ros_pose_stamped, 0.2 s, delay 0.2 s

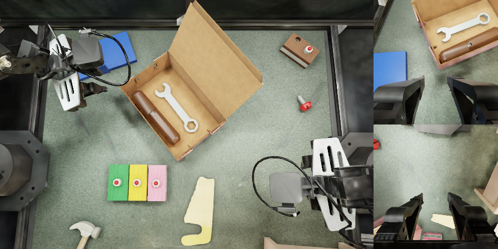R -18 -247 166, 1 1 -100, -99 -10 -1, 43. L 206 209 132, 15 -47 -87, -96 -28 -2, 30. Camera -1 2 712, 18 1 -98, 1 -100 0
right_pose: {position: {x: -0.0178, y: -0.2468, z: 0.1663}, orientation: {x: -0.742, y: 0.670, z: 0.001, w: 0.006}}
right_gripper: {position: 0.0426}
left_pose: {position: {x: 0.2055, y: 0.2089, z: 0.1320}, orientation: {x: 0.771, y: -0.584, z: 0.208, w: 0.146}}
left_gripper: {position: 0.0301}

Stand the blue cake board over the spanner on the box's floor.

right_pose: {position: {x: -0.0178, y: -0.2470, z: 0.1664}, orientation: {x: -0.743, y: 0.670, z: 0.001, w: 0.005}}
right_gripper: {position: 0.0419}
left_pose: {position: {x: 0.2474, y: 0.2308, z: 0.0995}, orientation: {x: 0.784, y: -0.560, z: 0.219, w: 0.152}}
left_gripper: {position: 0.0306}
